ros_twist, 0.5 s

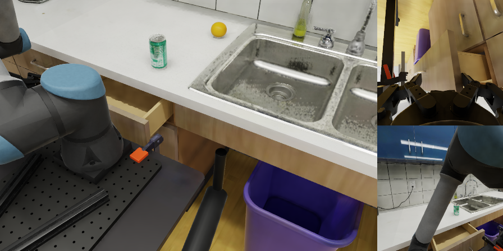R 170 386 -89, 48 -77 -43, 87 49 9, 85. Camera -345 -482 586, 63 37 -68, 51 -86 0

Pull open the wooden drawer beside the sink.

twist: {linear: {x: -0.037, y: 0.006, z: 0.008}, angular: {x: 0.00, y: 0.00, z: 0.00}}
gripper: {position: 0.085}
